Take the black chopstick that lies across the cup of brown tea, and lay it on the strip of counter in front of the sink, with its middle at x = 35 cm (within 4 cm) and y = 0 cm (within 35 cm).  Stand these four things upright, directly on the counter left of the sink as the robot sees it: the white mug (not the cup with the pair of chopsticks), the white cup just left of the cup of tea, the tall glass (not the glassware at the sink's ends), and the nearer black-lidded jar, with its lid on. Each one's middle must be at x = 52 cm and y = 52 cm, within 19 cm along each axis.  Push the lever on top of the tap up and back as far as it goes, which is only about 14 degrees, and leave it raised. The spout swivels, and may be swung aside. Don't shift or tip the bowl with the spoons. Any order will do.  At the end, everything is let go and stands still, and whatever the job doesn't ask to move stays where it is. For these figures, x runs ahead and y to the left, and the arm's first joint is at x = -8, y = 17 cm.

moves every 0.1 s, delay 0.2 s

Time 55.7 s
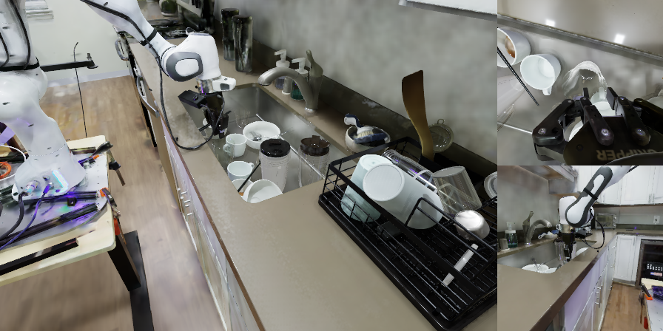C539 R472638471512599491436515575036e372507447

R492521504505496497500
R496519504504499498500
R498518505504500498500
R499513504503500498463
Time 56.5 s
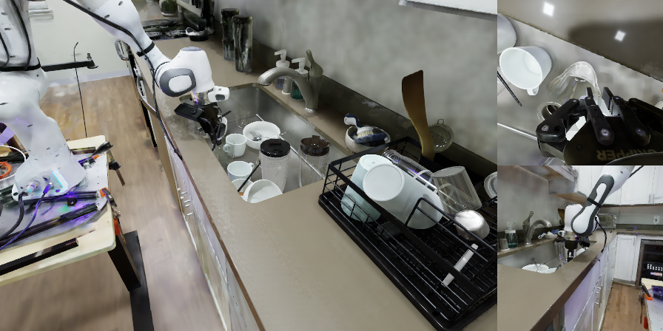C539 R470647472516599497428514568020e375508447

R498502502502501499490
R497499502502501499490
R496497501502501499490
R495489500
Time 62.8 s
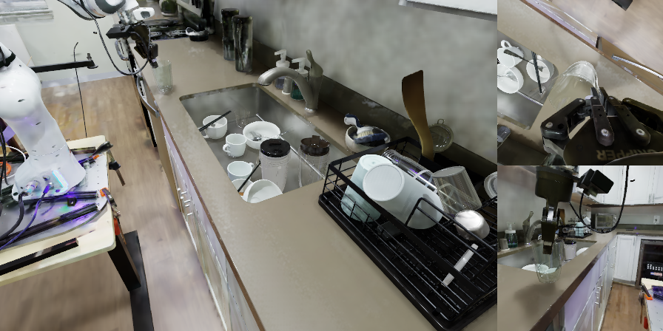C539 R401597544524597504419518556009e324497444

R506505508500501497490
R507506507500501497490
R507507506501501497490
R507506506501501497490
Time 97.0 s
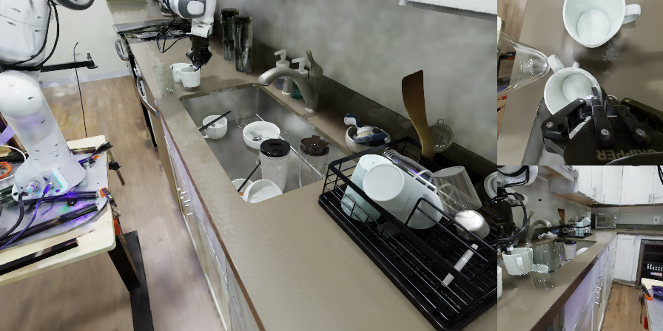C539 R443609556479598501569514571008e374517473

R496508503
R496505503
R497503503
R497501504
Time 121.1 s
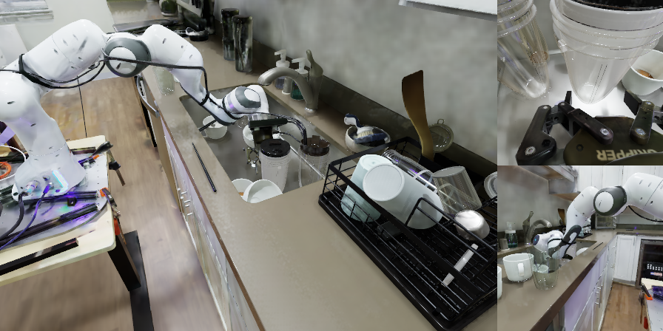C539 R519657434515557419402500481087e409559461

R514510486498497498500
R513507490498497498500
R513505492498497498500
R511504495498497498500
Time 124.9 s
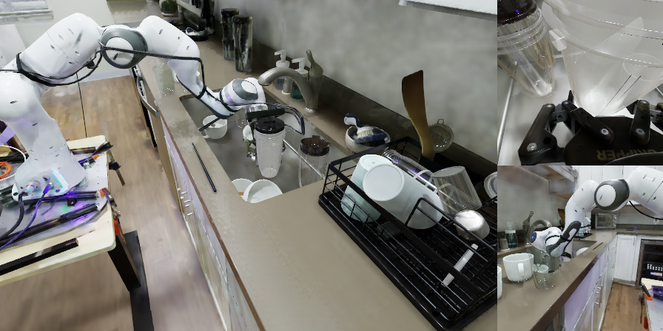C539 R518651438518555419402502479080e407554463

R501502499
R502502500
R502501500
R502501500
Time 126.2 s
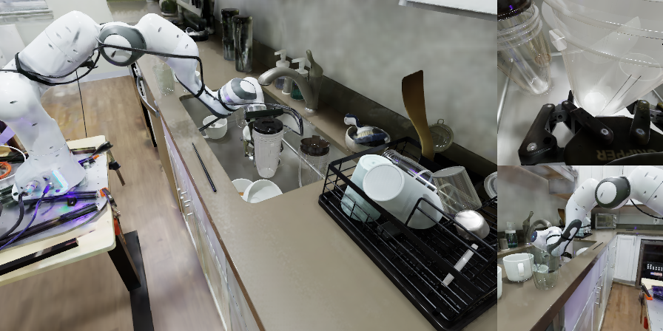C539 R515651439518557419402499478080e405550463

R445466514502489499490
R440461522502486499490
R444456534502485498490
R449452543502484498490
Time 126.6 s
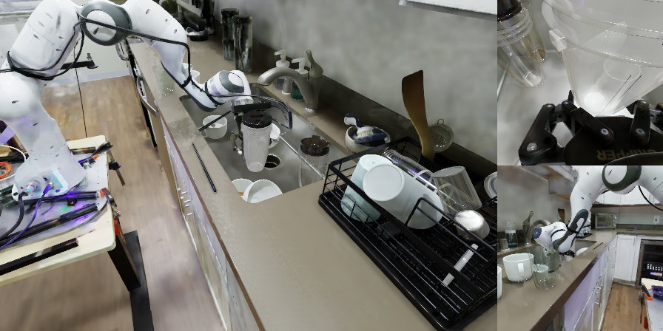C539 R505645442523559422404498470080e398536463

R459452550502484498490
R468454553502484497490
R476461549501486497490
R482468543500488498490
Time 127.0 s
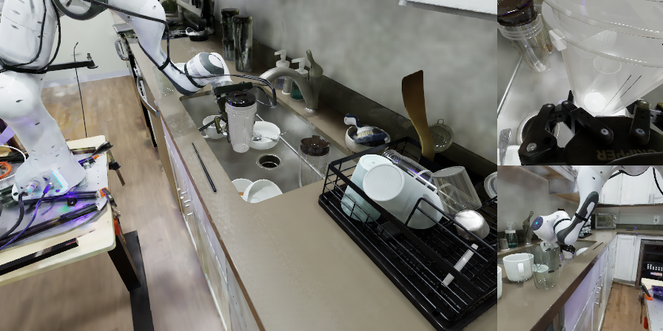C539 R492633456533560427410498457080e386521463

R486473538499490499490
R488476537498491499490
R489478538498492499490
R489479540498493498490
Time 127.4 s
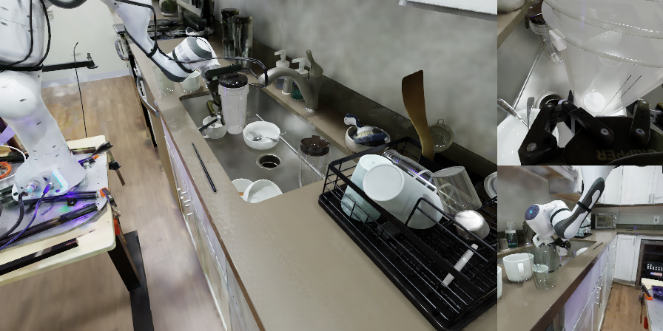C539 R487624472541562433415500448080e378515463

R489480541498493498490
R491480543498494498490
R493481544498494499490
R494482545499495499490
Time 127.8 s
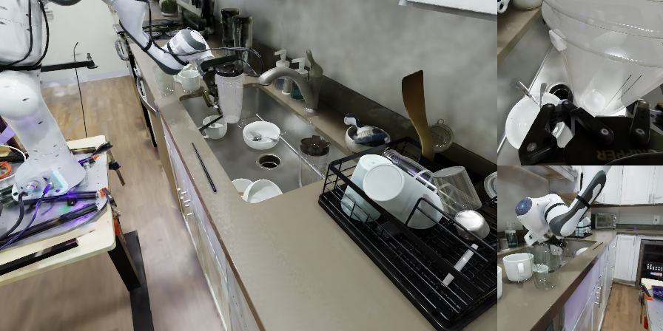C539 R484620484546561436419500441080e375513465

R494484546499495499490
R494486546499496499490
R494488547499497500490
R495491549499497500490
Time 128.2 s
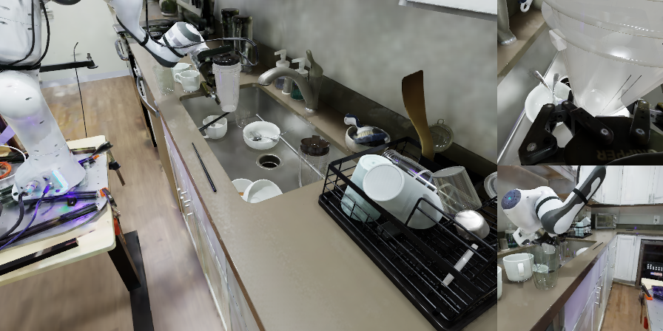C539 R481615498551560439423500436080e373513468

R496493549499497500490
R497495550499497500490
R497495551499497500490
R498495551499497500490
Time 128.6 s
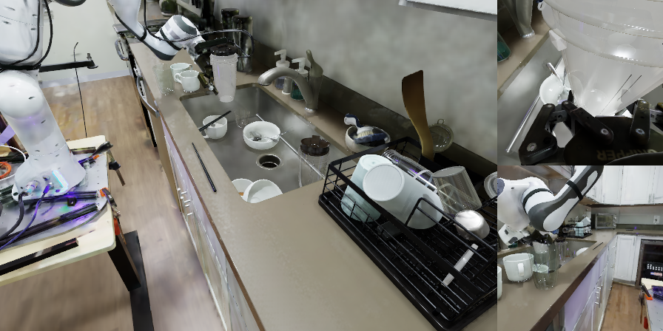C539 R478612511554560441426500433080e372515472

R499495552499497500490
R499495552499497500490
R499496552500498499490
R500497552500498499490
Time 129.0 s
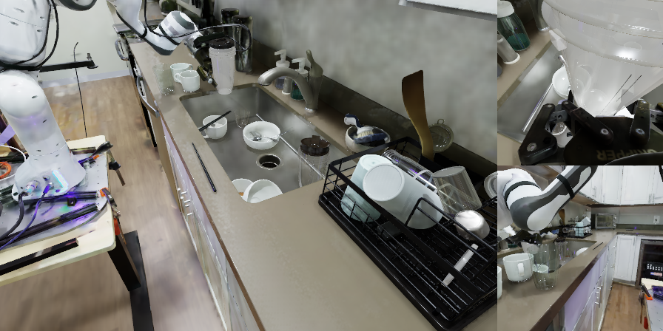C539 R476609525557560444429500429080e372518477

R500497553499497500490
R501498553499497500490
R503499554499497500490
R504500555500497500490
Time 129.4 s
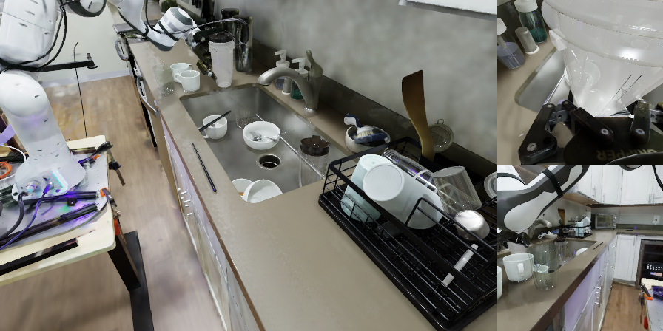C539 R474608540559560446433500426080e373523483

R505500555
R506501554500498499490
R506502552500498499490
R506504542
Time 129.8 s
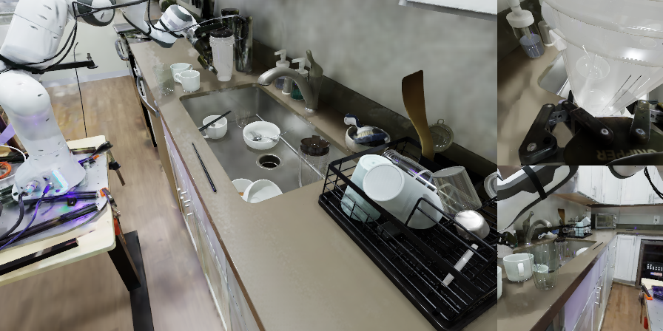C539 R474606554561560449436500423080e374531490

R506508535500499499490
R506511529
R506512525500499499490
R505510521
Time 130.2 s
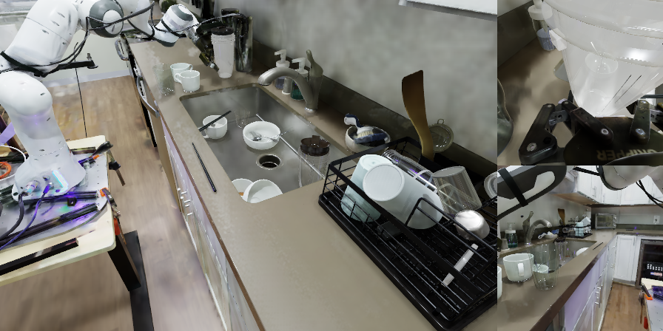C539 R474607565562560451438500422080e374540497

R504509515
R503508511
R503508508
R502508507
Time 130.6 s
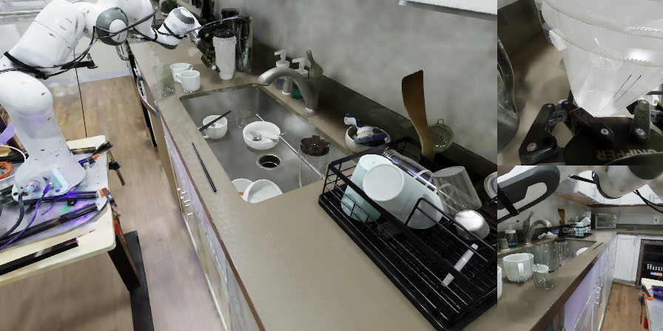C539 R475611569563561451439500421080e375546500

R502508506
R502508506
R502506507
R502503507
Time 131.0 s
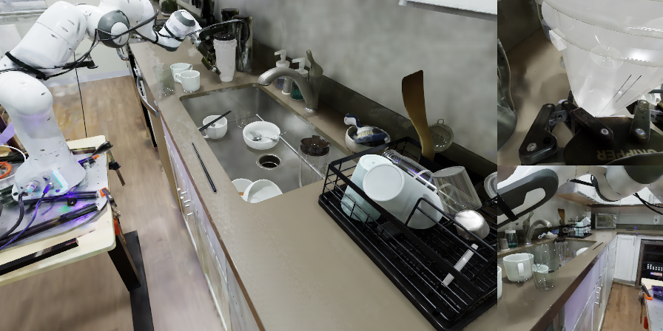C539 R475614569562561451439499421080e376548500

R502501507
R502500507
R502499507
R502500507
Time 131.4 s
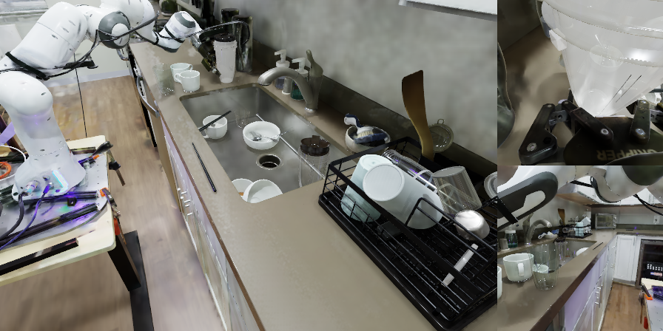C539 R475615569562561451439498421080e376549501

R502500506
R502500504
R502500501
R502499500
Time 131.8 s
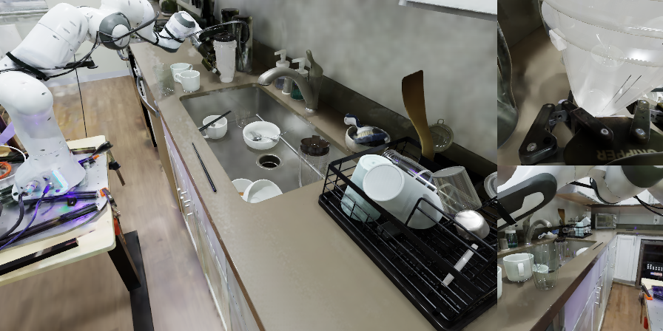C539 R475615571563561451439500421080e375550501

R502498499
R501498498
R500499498
hold
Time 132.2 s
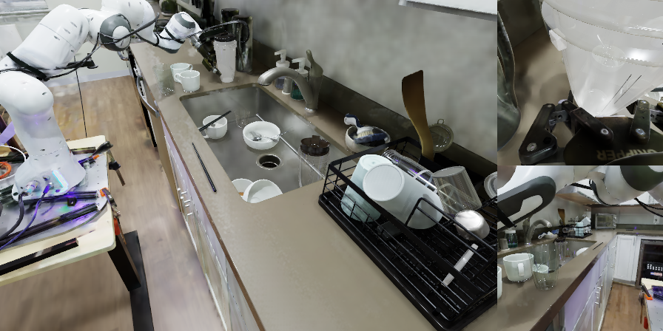C539 R476615571563560451439501421080e375551502

hold
R500499499499500500514
R499499499499500500508
R499499500499500500508
hold
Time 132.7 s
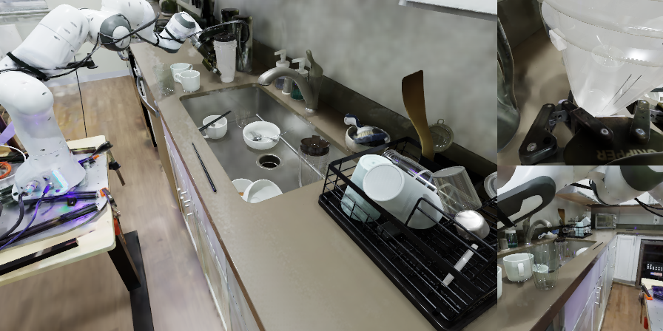C539 R476615571563560451438500421082e375551502

R497500501
R496500501
R494498502
R492496504
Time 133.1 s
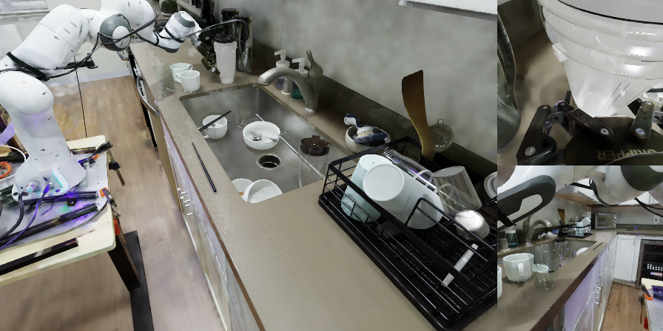C539 R475614571563559450438501422088e375551502

R489493506
R487490508
R482485512
R478481516
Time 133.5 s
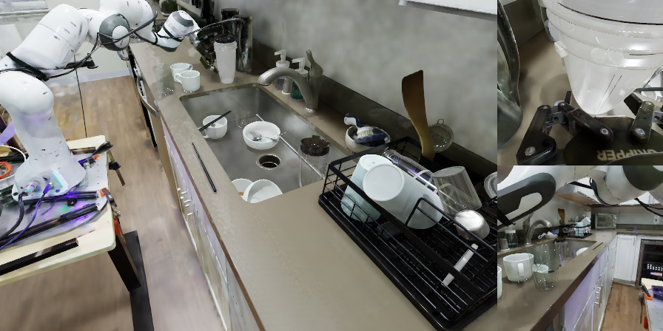C539 R473613572564559450438501422088e374551503

R472477519500498502500
R469475520500498502500
R468476506500494503460
R468476493500491503460
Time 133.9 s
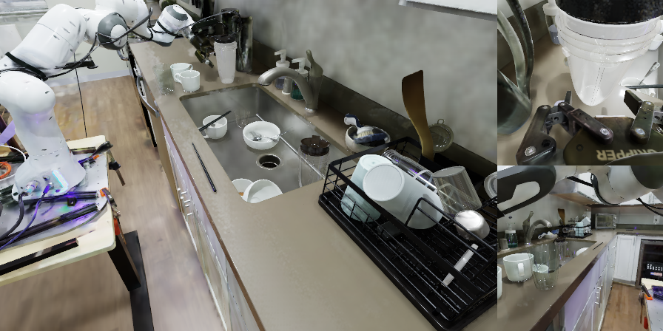C539 R467606577565558450438502421088e370550504

R472478474499488502460
R474478459499485501460
R475482450499484501460
R482487441498485501460
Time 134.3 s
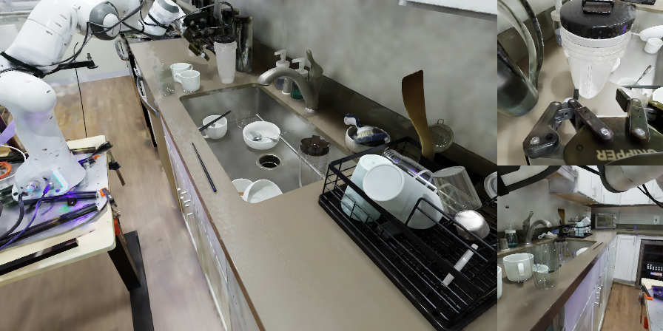C539 R460598579569557455444502417061e366540501

R488496436497486502460
R495498438498487501462
R504494443500488501472
R509490447501489500481
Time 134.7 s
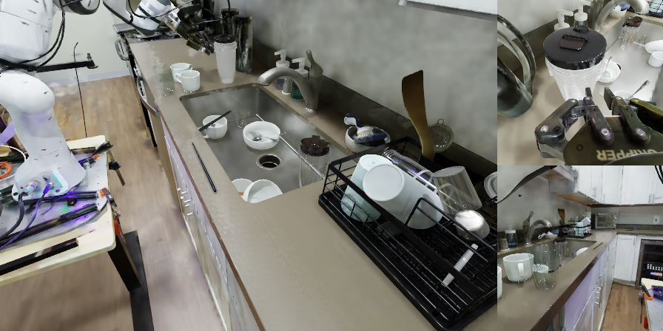C539 R459590568574556463455501411023e363521487

R512488450501489500491
R515488453500490501500
R517489456500490501500
R519490459500491501500
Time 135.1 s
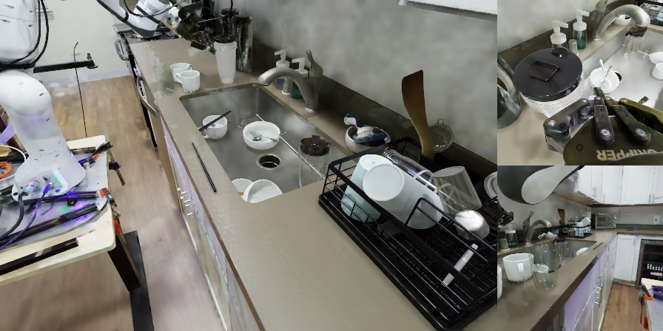C539 R465585554578554469462502407000e361511475

R520490460499491501500
R521491462499491501500
R521491463499492501500
R522491464500492501500
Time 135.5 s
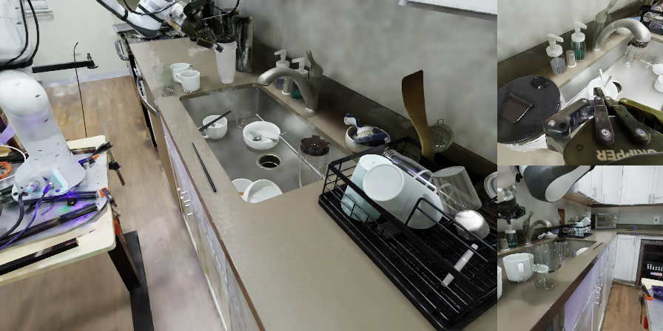C539 R474580543581553474468502405000e359506467

R522490465500492502500
R522490466500492502500
R523490466500492501500
R523491467500492501500
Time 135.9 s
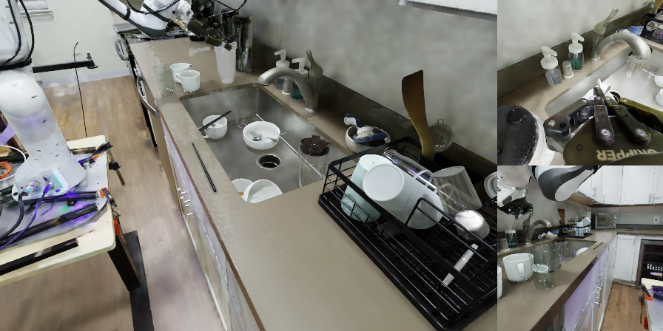C539 R484576533582552478473502404000e358504461

R522492467500492501500
R523493468500492501500
R523493468500492501500
R524494469500492501500
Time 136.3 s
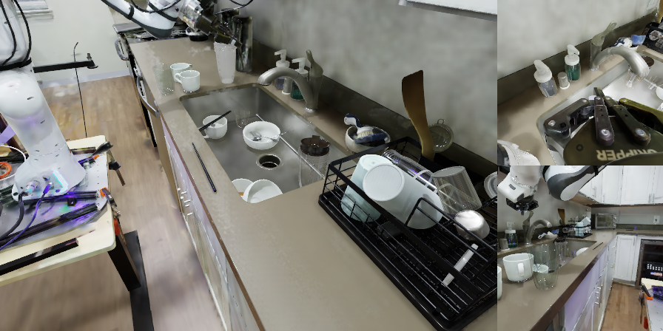C539 R494571523584552482478502402000e359503457

R525494470500493501500
R527494471500493501500
R529494473500493501500
R532496474501492501500
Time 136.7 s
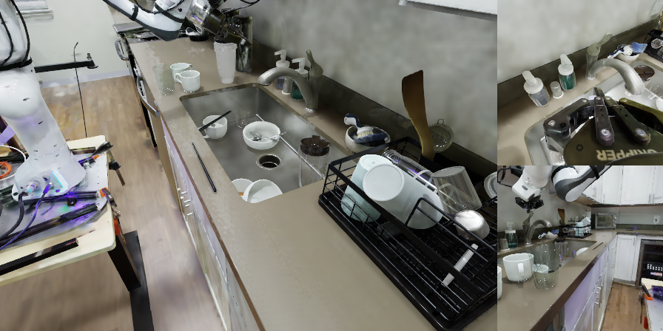C539 R503568512585551486483501402000e361503454

R535499476501492501500
R537502477501493502500
R539506479501493502500
R540509480502493503500
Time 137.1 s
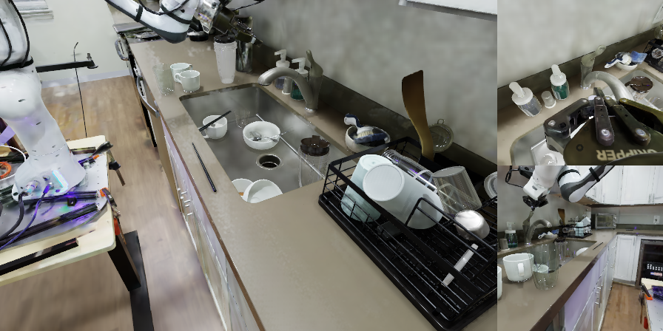C539 R513564502586550489488500401000e363503451

R541511481502494503500
R542513482502494502500
R540513485502494502500
R531512491503495502500
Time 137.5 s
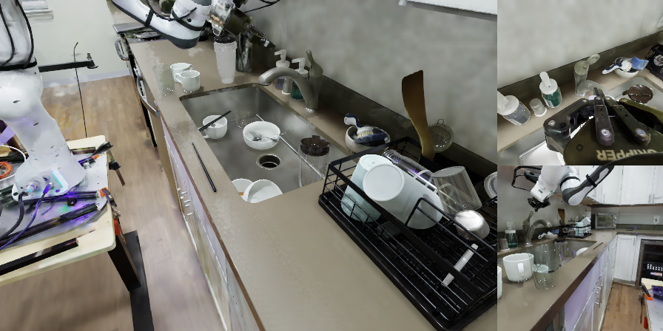C539 R524565493585552493492499400000e370506450

R527511493503495502500
R524509495503496501500
R521507496503496501500
R516506499503496501500
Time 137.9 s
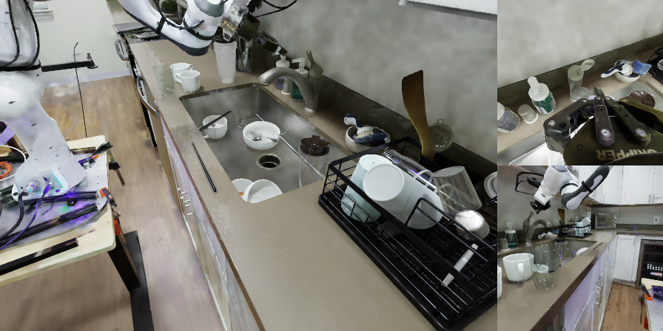C539 R532568487585553495495498400000e376510450

R514505500503497501500
R512505501504497501500
R511505501504497501500
R511505500504497501500
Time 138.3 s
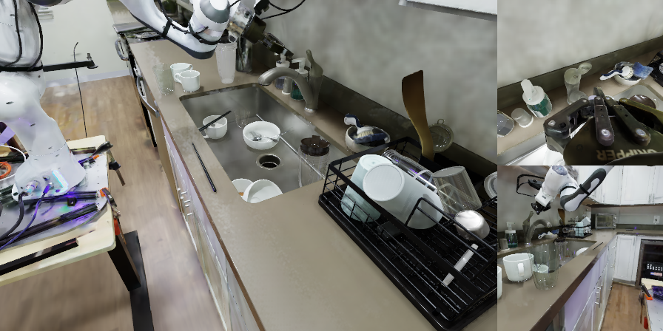C539 R537569485585553496497497400000e380512450

R511505499503497501500
R511505499503497500500
R510504500504497500500
R508504502504498500500
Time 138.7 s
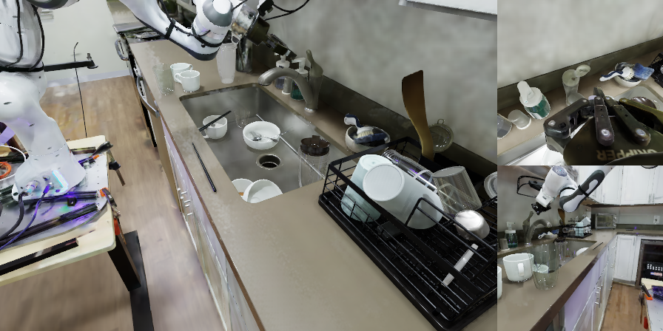C539 R539570483584554496498497400000e382513449

R506503503504498501500
R504502504504498501500
R503502504504498501500
R502502503503498500500
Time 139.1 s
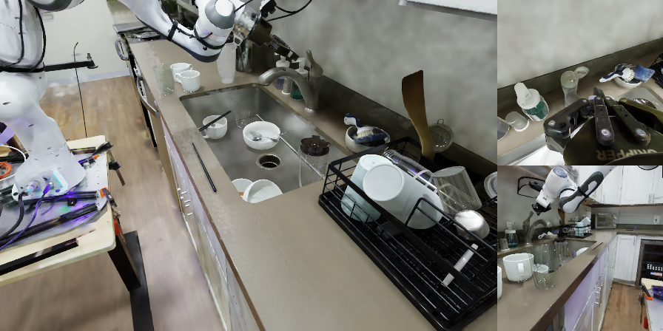C539 R541570483584554497498497400000e383514449

R502503503503498500500
R502503503503499500500
R501502502
hold
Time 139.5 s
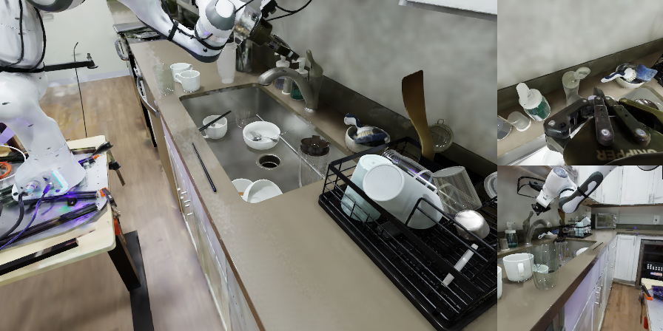C539 R541570483584554499499499400000e384515448

hold
hold
hold
hold
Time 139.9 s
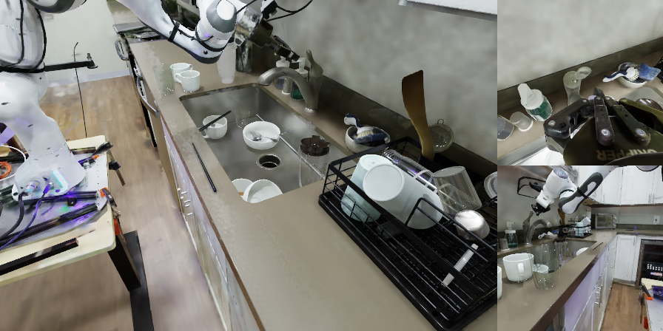C539 R541571484584554500500501400000e385515448

hold
R511501505
R521502509
R522503509
R524503509
R523501508
R520499506
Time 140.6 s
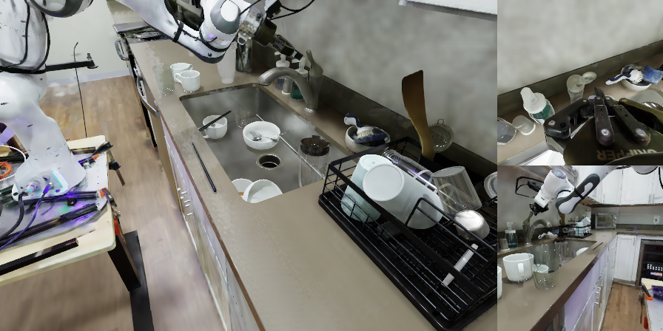C539 R545571486585553501501501400000e387518449

R517496506
R515495505
R514493504
R514493504
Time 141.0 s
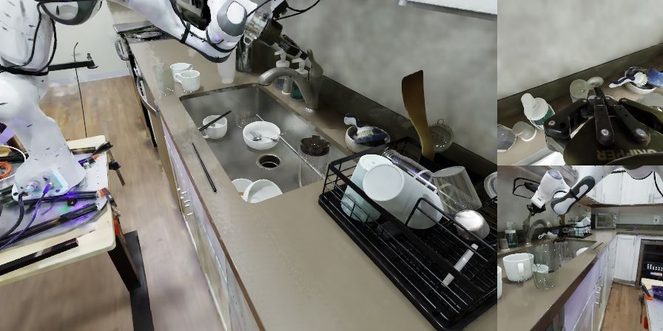C539 R549571488584554501501501400000e391522449

R513493505
R513493506
R513494506
R510495505
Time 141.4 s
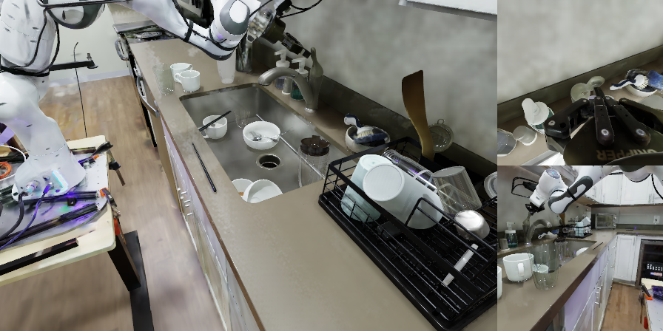C539 R552570489584554501500501400000e393523450

R508496503
R507497502
R507497501
R507497501
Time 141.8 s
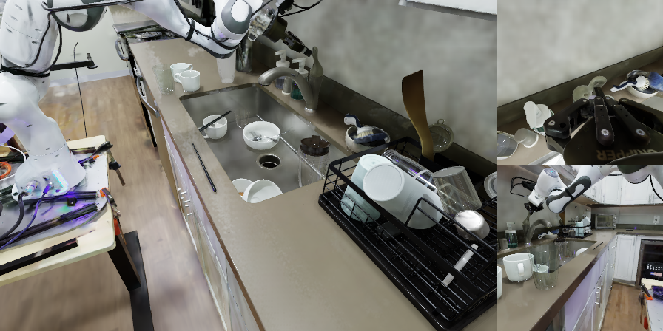C539 R553569490584554501500501400000e394524450

R507497501
R507497501
R507497501
R507497501
R507497501
R507497501
R507497501
R507497501
R495497498
R482497494
R472491491499500500540
R465488487499501500540
R461485485499501500540
R466489487499502501540
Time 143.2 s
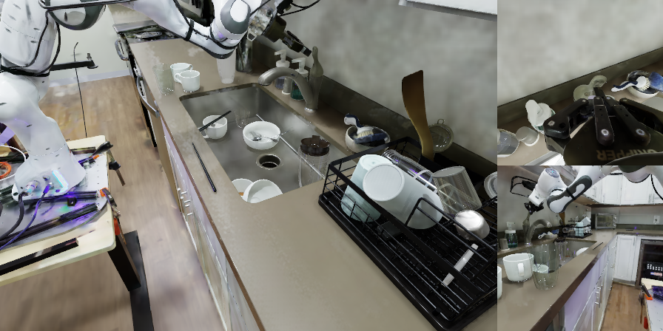C539 R552568490584554502501501400006e392523450

R461487485499502501540
R456483484499502501540
R462487486499502501540
R469492487499502501540
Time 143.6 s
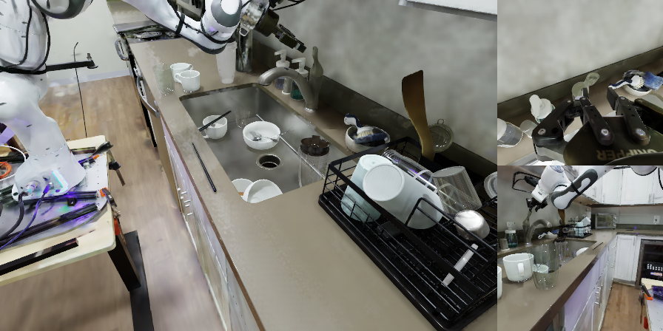C539 R545563488585553502502501400042e386517448

R477498489499502501531
R483503491499502501522
R487504492499502501514
R488503492
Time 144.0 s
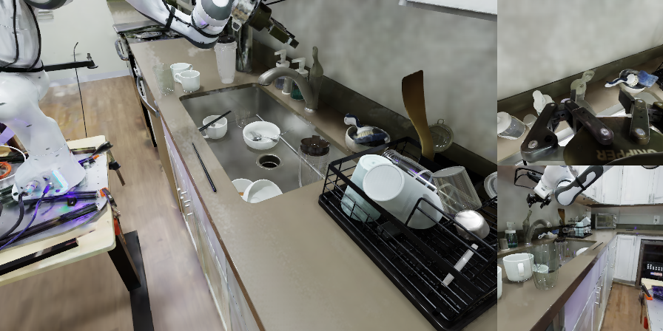C539 R540560487584554502502501400078e381512447

R490501493
R492499495
R495499498
R498499501
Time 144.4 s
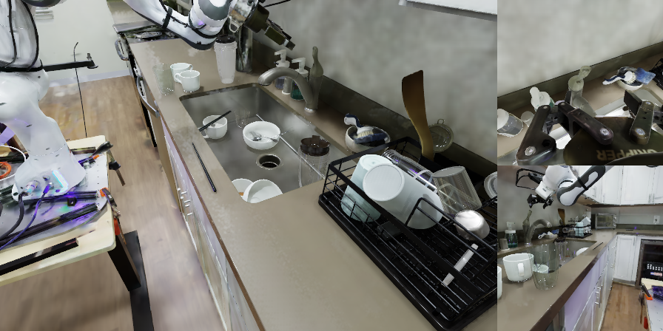C539 R538561486584554501501500400087e379511447

hold
R502501502
R502501501
R502501500
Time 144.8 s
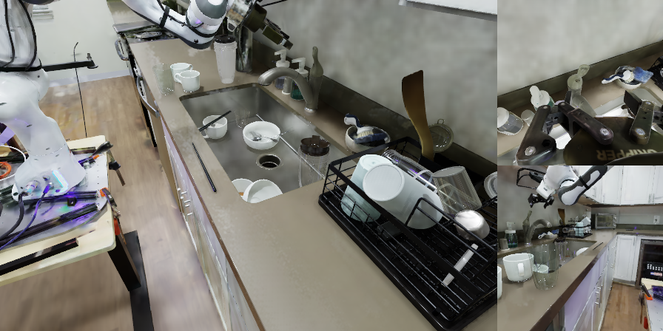C539 R536560485584554500500500400087e378510446

R502501500
R502501500
R502501501
R502501501
R502501501
R502501500
R503500500
R503500500
R503500501
R503499501
R502499501
R502498501
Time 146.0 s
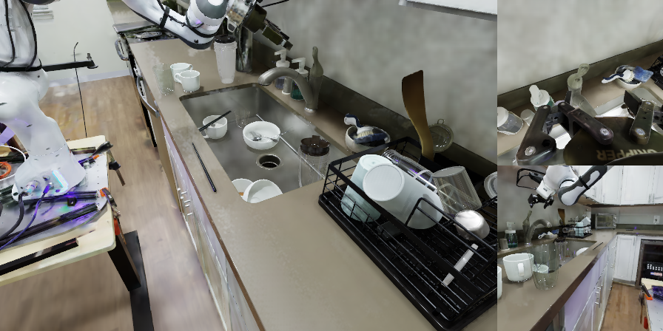C539 R536561485584554500500500400087e378510447

R502499501
hold
hold
hold
hold
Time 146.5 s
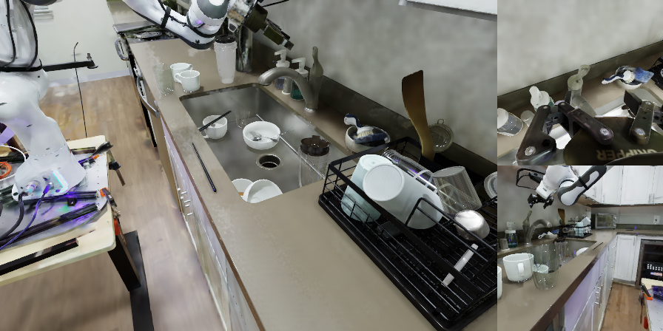C539 R537561485584554500500500400087e378511447

done
